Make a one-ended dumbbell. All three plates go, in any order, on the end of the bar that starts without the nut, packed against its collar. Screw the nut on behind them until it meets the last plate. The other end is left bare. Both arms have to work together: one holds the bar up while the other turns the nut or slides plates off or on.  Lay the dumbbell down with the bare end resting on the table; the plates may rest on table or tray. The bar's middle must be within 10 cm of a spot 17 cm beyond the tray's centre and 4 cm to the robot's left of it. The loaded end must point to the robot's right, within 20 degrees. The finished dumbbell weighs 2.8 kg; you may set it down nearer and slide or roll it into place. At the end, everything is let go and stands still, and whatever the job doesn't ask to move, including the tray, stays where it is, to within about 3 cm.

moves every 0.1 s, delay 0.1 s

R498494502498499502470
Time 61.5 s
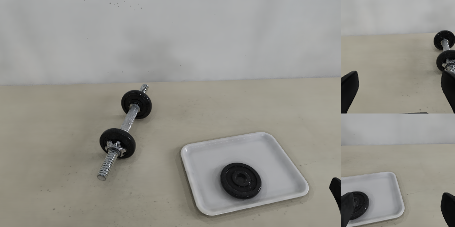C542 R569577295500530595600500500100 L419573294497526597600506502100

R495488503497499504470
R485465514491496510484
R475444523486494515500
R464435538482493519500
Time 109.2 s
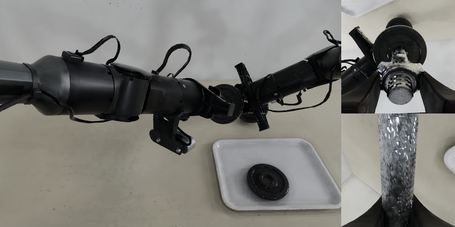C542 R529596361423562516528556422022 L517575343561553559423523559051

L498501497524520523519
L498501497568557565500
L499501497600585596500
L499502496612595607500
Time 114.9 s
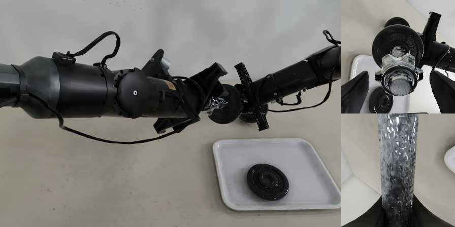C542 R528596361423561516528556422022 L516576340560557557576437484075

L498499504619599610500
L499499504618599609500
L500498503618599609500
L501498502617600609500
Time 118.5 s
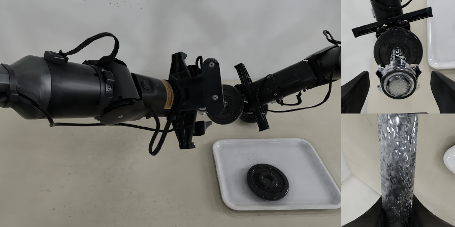C542 R528596361423562516529556422022 L514574340558554561465584459074

L502498501616599609500
L503499499601587596500
L503500499578568575500
L502500499508509508467
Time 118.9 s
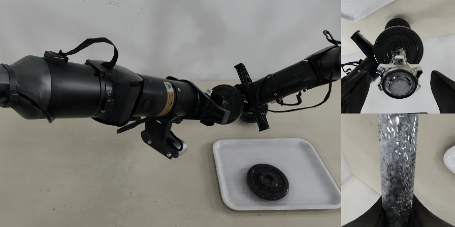C542 R528596361423562516529556422021 L515574340561553560433493574074

L501500499447458450467
L500500499405423409480
L500500499390409395495
L500500500386406392495
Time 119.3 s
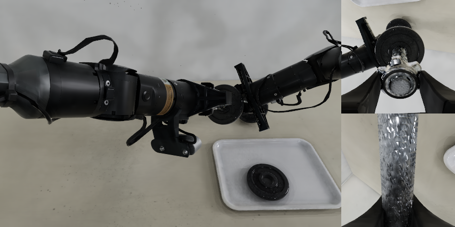C542 R528596361423562516529556422022 L514574340560553560422554531046

L500500500386405391495
L500499500386404391505
L501499500386404391500
L501498501386403391500
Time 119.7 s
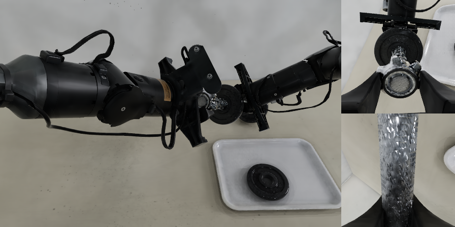C542 R528596361423562516529556422022 L513575339558556559566510425046

L501497501386403392500
L500497501386403392500
L500498502386403393500
L499499502386404393500
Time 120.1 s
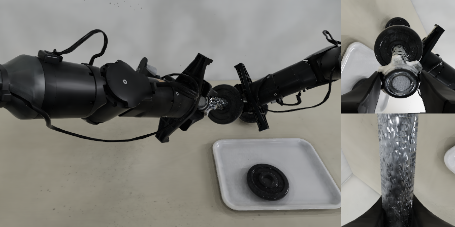C542 R528596361423562516528556422022 L514574338561555556529418549046

L499499502396412403500
L499500502423435429500
L499501501454461457529
L499501501476479478529
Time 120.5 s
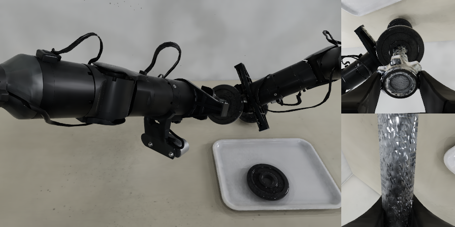C542 R528596361423562516529556422022 L514573339562553559423526558051

L499501501527521525519
L498501502571557566500
L498501502604584597500
L498501502616595608500
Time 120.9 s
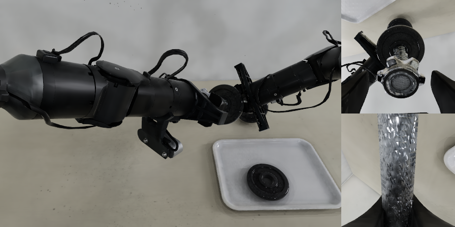C542 R528596361423562516529556422022 L514573339562553558440484578075

L499500502618597610500
L499500501619598611500
L499499503619598611500
L499499503619598611500
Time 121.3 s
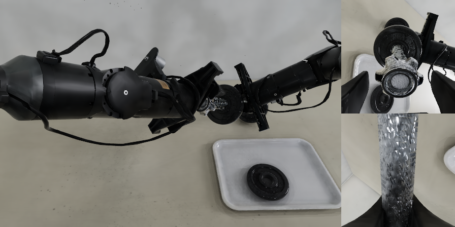C542 R528596361423562516529556422022 L514574338560556557576437483075

L499498503619598610500
L499497504619599610500
L500497503618599610500
L501497502618599610500
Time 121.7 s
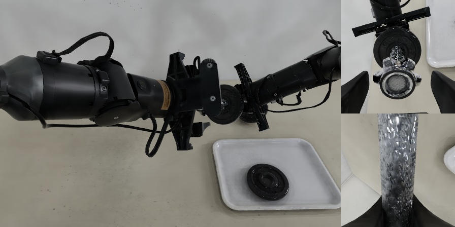C542 R528596361423562516529556422022 L513574339558554560484580443075

L502497501616599609500
L503497500601587595500
L503498499578569575500
L502499499545540543500
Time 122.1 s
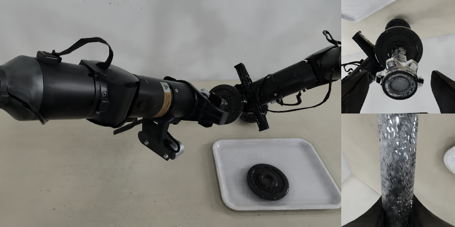C542 R528596361423562516529556422022 L514573339561553559434492575075

L501499500521519520500
L501499500507507507500
L500499500502503503500
L500499501502503502500
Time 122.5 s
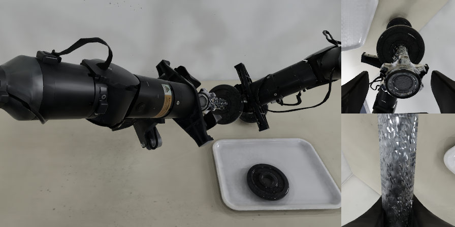C542 R528596361423562516529556422022 L514573338562553558460458581075

L499500501502502502490
L498500501501502502490
L499500501501501501467
L499500501500501501472
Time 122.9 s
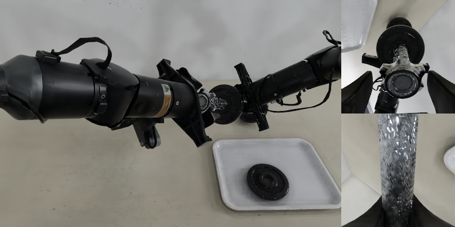C542 R528596361423562516529556422022 L514573338562553558462456581060

L500500500500501500485
L500500500500500500493
L500500500500500500493
L500500499500500500493
L500500499467473469490
L500500499434446438490
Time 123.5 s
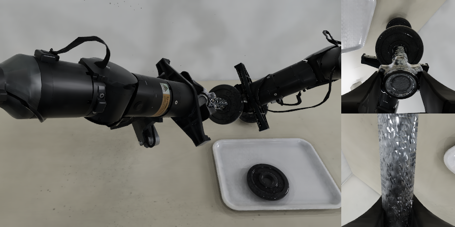C542 R528596361423562516529556422022 L514573339562553558459459582046

L499500499408424413490
L499500500398416404490
L498501500396413403490
L498502500395413402490
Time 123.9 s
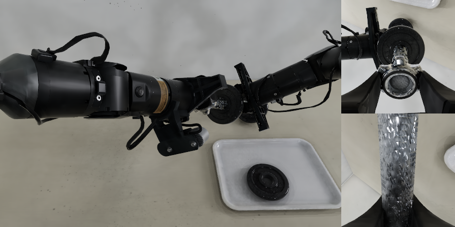C542 R528596361423561516528555422022 L513572340561552560430570511046

L500500500500500500490
L500500500500500500490
L500501500503503503490
hold
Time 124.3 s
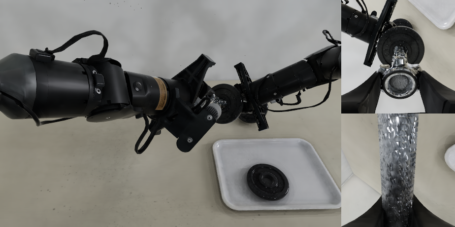C542 R528596361423561516528555421022 L512572340560552560443581487046

hold
L501501499476481478505
L501501499454463457500
L500501499437449440500
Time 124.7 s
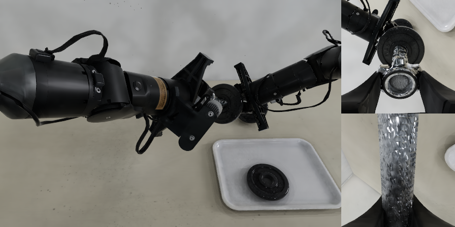C542 R528596361423561516528555421022 L512572340560552561453584474046

L500501499430444434500
L500501499429442433500
L500501499429442433500
L500501500429442433500
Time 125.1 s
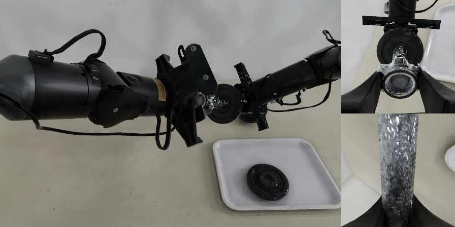C542 R528596361423561516528555421022 L512573339559553560542543420046

L500501500430442433500
L500501499430442433500
L500500499430442434500
L500500500430442434500
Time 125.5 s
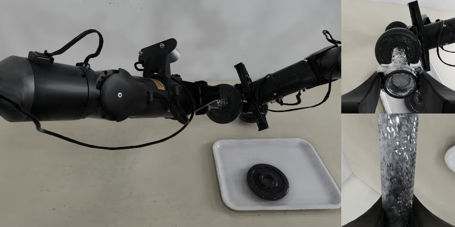C542 R528596361423561516528555422022 L512573338559555559579445472046

L500501500430442434500
L500501500430442434500
L500500500430443434500
L500500500431443435500
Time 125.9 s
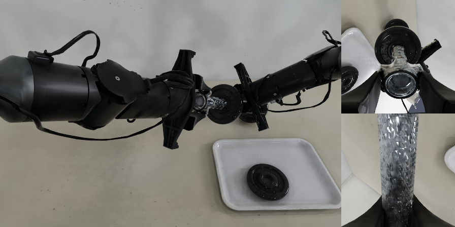C542 R528596361423562516528556422022 L513573338561554558508423563046

L500500500431443435500
L500500499430443434500
L500500500430442434500
L498498497452460455500
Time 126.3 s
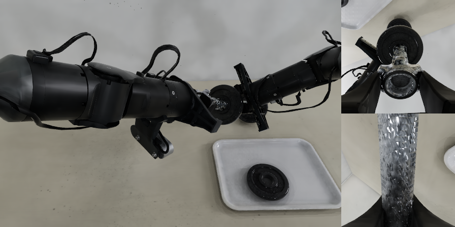C542 R528596361423562515529556422022 L512572338562553558429506570046

L496496495474479475500
L496496496491492491500
L497498497496497496500
L499498499498498498500
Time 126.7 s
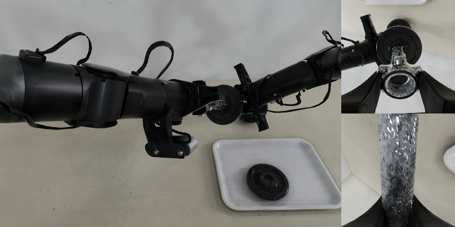C542 R528596360423562515529556422022 L511572338561553560421544542046

L500498499498499498500
L500498499
L500498499
L501498499
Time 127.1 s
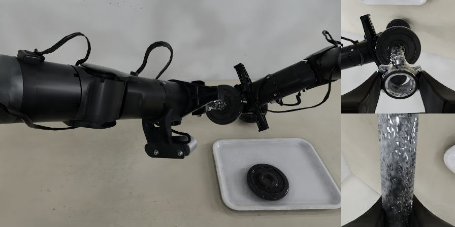C542 R528596360423562515529556422022 L511572337560553560420545541046

L501498499
L501497500
L501498500
L501498500
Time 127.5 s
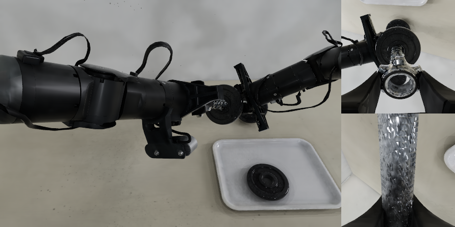C542 R528596360423561515529556422022 L511572337560553560421546540046

L501498500
L501498500
L495493494501501500490
L489488488501501499490
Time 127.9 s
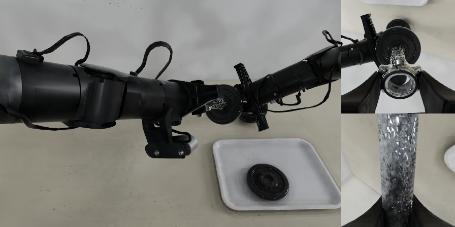C542 R528596361423561515529556422022 L510571337561553560421546539046

L490490489534527531490
L495495493567554563490
L498500497593574589490
L499502498602581598490
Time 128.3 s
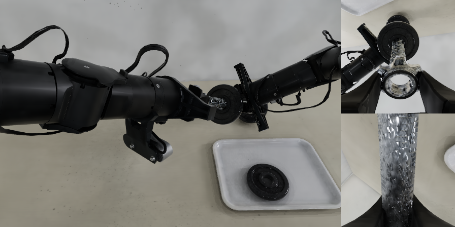C542 R528596361423561515529556422022 L508568334562551560433494574046

L500501498604582599490
L500500499605583599490
L499499500606583599490
L499498500606583599490
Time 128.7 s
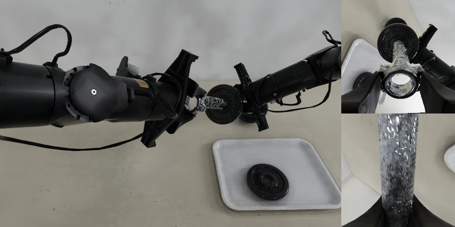C542 R528596361423561515529556422022 L508569332560554558570428495046

L496497498571558568490
L494495495536531538490
L484495485504511519490
L475495477490503516490
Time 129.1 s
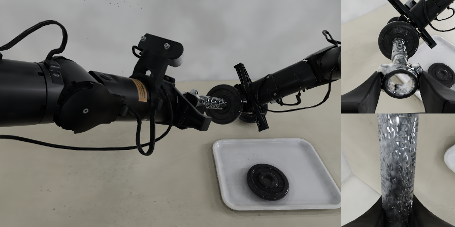C542 R528596361423561515529556422022 L505570331557558558573497432046

L472515477481499518490
L472535481476494518490
R500501500 L472556486474491519490
R500502499500499498490 L474569488472489519490
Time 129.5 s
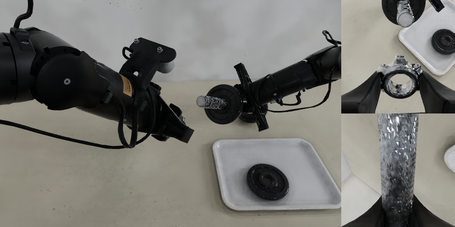C542 R528596361423561515529556422022 L495575323542579545575498434046

R498506497501499495490 L475574490472487520490
R496510495502498492490 L475574490473487520490
R495516493504496487490 L476571491474486520490
R495520491505495484490 L477569491476487519490
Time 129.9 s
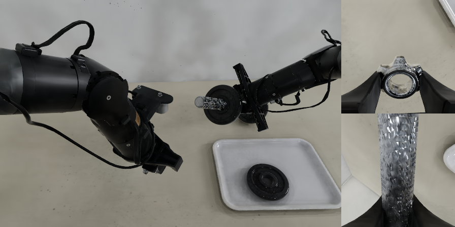C542 R528597360425564516530555422022 L485598318516597520584497446046

R495523491505495483490 L484557493482490514490
R496524491505495482490 L490547495488493510490
R497525492505496482490 L497535499494496504490
R498526492505496481490 L501529501498498501490
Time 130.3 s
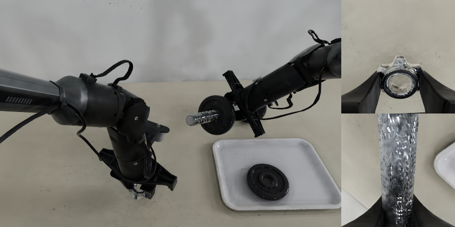C542 R525601357434573515542553426022 L479616315499600501590501456046

R499527493504497481490 L502521502
R500527494504498480490 L503516502
R502526496504498481490 L501511501
R503525497504499482490 L501509500
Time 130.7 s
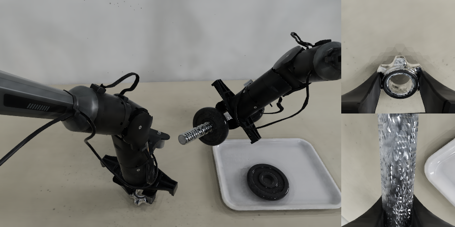C542 R523606354445582515553548430022 L479621316499600500590501457046

R505521499504499486490 L500508500499500500520
R506518500503500489490 L500508500499500500520
R507515502503500492490 L500504500500500499514
R508513503503500493490 L501500499501501499500
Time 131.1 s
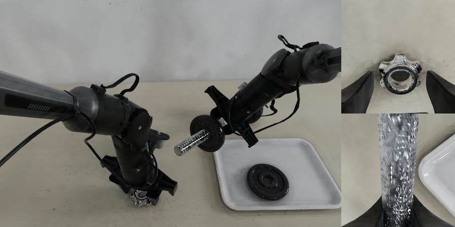C542 R522608353452586516558544432022 L479621316499600500591501458064

R508513503503500493490 L503483500505502496500
R508513503503500493490 L505467500509504492500
R508513503503500493490 L515451504516510487535
R507511503502501495490 L524445506520516485535
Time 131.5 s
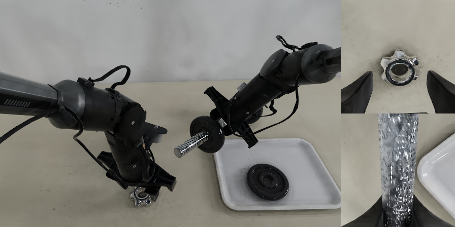C542 R522609352454587516560544433022 L480614316504600506590499457072

R506509503502501496490 L533443507523521484521
R505506503 L536443507525524484500
R505505503 L540453515525520485500
R505504503 L543462523523516486500
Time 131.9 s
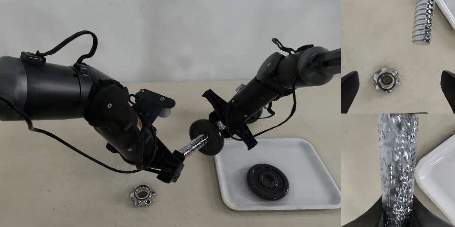C542 R522610352456588517562543434022 L489595320525593527579497439099

R504503503 L547478533519509487500
R504502502 L550486540516506488500
R503502502 L539496533511503491500
R503502501 L527500522507503494500
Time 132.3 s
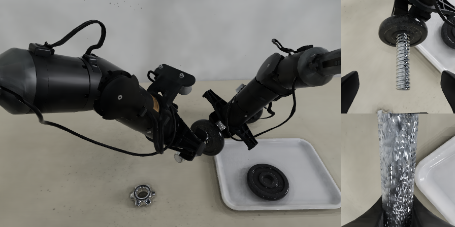C542 R522611353457589518562543434022 L504588332541581542573499432099

R503502501 L516501511505502497500
R502501501 L510500506503502498500
L507500503
L506499502
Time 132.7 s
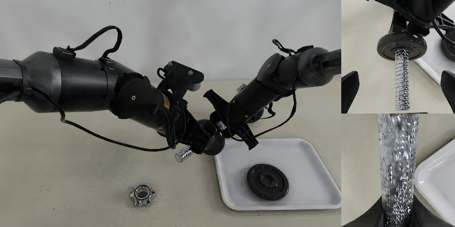C542 R523611353458589518561543434022 L506589334543579544573499431099

L506500502
R497499498 L506500502
R496498497 L505500502
R496498497 L504500500
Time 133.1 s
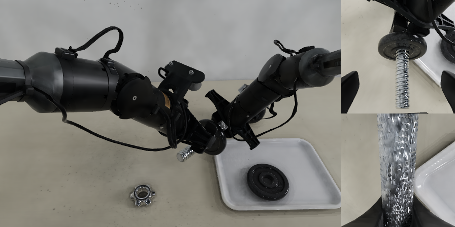C542 R524611354458589519561543433022 L507589334543578544572499431099

R496499497 L502499500
R496499498
R497499498
R497499498
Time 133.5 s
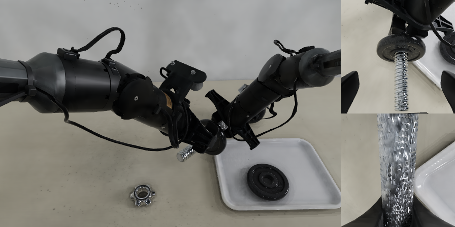C542 R524611354458589519561543433022 L507588335544578545572499430099

R497499499
R498499499 L503504502500500501500
R498499499 L505507504501501501500
R498499499 L514520511
R498499499 L521530517
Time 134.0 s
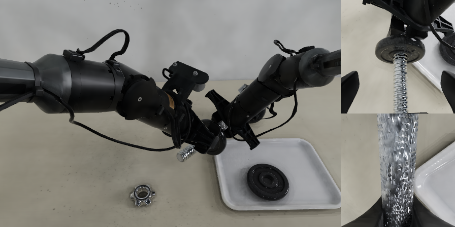C542 R524611354458589519561543433022 L509590335544578544571499430099

L524534519
L522533518
L518526516
L515522515
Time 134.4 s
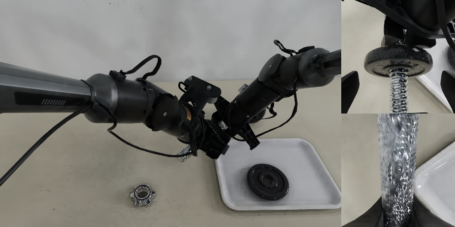C542 R524611354458589519561543433022 L516602341544579544571500429099

L510514511
L507509507
L503503504
L501500502
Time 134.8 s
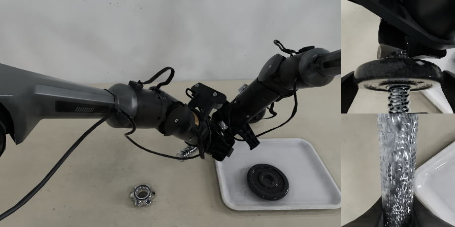C542 R524611354458589519561543433022 L519607344544578544571500430099

L500499501501500499476
L500499501501500499476
L501499500501501500482
L501499500501501500482
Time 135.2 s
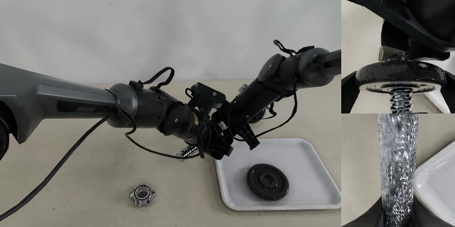C542 R524611354458589519561543433022 L519607345543578544571500430094

L501499500501501500482
L500498498
L499497497
L492495491
L486493485
L478492478
R503500503 L474492475
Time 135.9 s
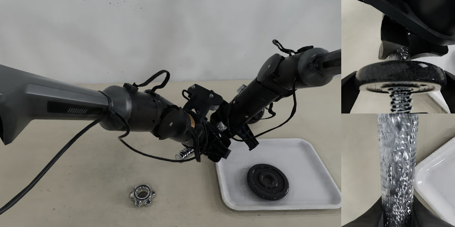C542 R523611353458589517562542434022 L517607342544578545571500430094

R505500505 L473491473
R505501504 L473491474
R504500504 L473491474
R504500504 L473491474
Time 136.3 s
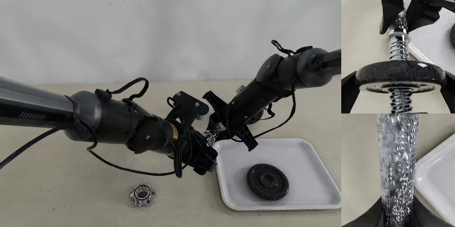C542 R522611352457589516562542434022 L509605334544578544570501429094

R504500504 L472489474501499498490
R504500504 L472487474502499497490
R503499503 L473482475504500495490
R503499503 L474478477507500492490
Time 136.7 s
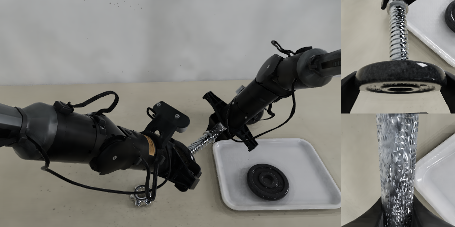C542 R522611352457589516562542434022 L499604324544578544570501429094

R503499502 L482478485507499492490
R502501501 L493474496508499491490
R502502500 L502473505508499492490
R502503500 L506475508507499492490
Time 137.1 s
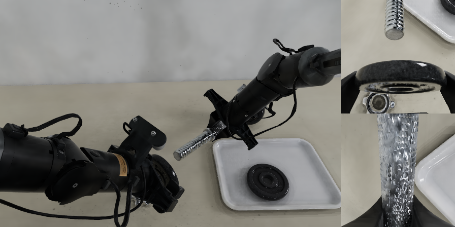C542 R522610353457588518559543432022 L491603316546577545570501428094

R502503500 L507478508506499494490
R501502500 L506480508505499494490
R501502500 L505481508505499495490
R501502500 L505481508504499495490
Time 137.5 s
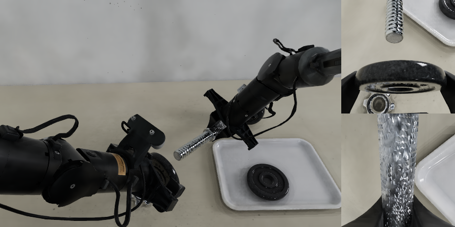C542 R522610353457588518559543432022 L492602316547575547570501428094

R501502500 L505483507504499495490
R501502500 L504488506503499497490
L503493505
L502496503
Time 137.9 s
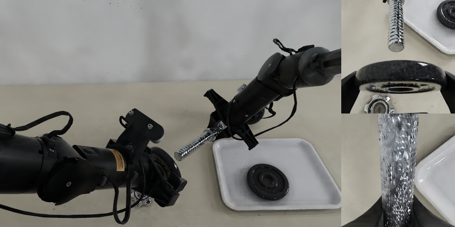C542 R523611353457589518560543433022 L493599318549572549570500429094

L501498502
hold
hold
hold
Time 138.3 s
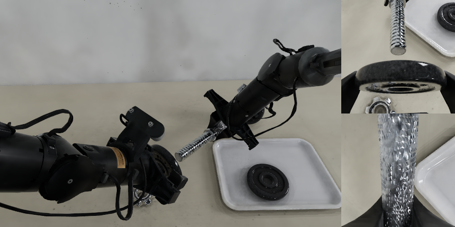C542 R523611353457589518561543433022 L493598318549571550571501429094

hold
hold
L501498498500501499490
R499501501499502500490 L502496497
